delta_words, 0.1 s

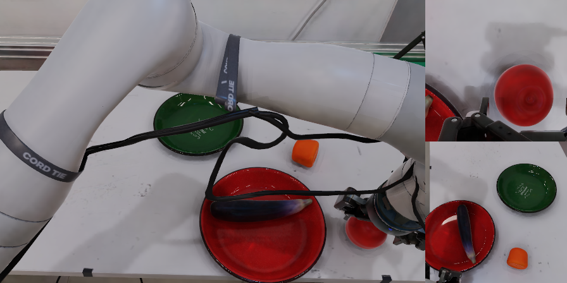R 287 573 257, 13 97 21, 84 0 -54, 87. Camera 627, -1 77 63, 100 1 0

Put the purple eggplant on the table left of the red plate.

R left 23 up 50 near 4 cw 6 close 7
